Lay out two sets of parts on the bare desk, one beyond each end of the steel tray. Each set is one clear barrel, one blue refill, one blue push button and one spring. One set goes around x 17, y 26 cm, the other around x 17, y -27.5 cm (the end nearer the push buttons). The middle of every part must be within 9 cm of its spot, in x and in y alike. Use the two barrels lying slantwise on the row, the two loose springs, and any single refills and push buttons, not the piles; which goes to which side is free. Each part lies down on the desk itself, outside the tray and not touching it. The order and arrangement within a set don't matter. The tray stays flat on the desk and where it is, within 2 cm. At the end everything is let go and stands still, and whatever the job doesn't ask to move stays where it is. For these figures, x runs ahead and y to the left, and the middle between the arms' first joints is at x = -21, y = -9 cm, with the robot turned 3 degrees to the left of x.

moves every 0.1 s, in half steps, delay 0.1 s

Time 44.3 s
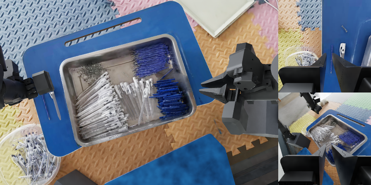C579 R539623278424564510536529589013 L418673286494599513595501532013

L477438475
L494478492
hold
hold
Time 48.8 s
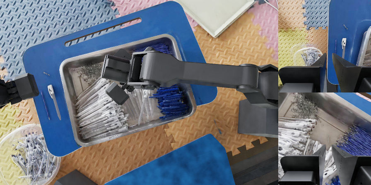C579 R496678299474593524570501571013 L415662282495599513595501532013

R497506505
R497506505
R495508505
R495508505
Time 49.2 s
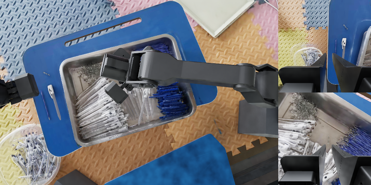C579 R496679300474593524570501571013 L415662282495599513595501532013

R497508505
R496506507
R495506505
R494506507
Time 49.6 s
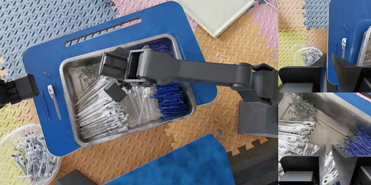C579 R495680301474593524570501571013 L415662282495599513595501532013

R495508505
R495506503
R497506503
R497508503
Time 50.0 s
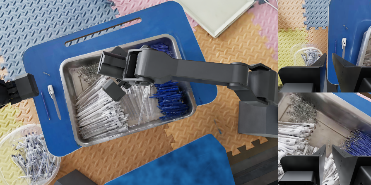C579 R494681302474593524570501571013 L415662282495599513595501532013

R499510504
R499510504
R498510501
R497510503
